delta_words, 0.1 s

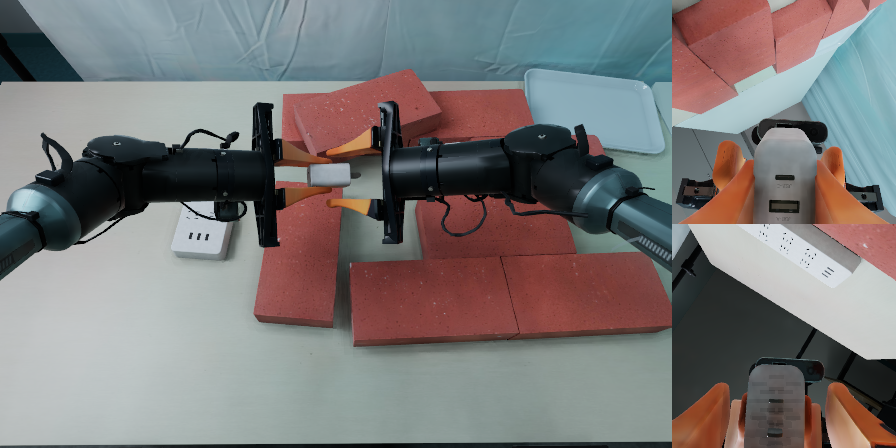R 3 428 288, -89 41 20, 4 49 -87, 56. L -19 421 285, 89 38 25, -4 -48 88, 27. Camera 647, 0 89 46, 100 0 0

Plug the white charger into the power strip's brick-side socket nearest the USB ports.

R open 1 L right 1 up 2 near 4 cw 1 tipright 1 close 27
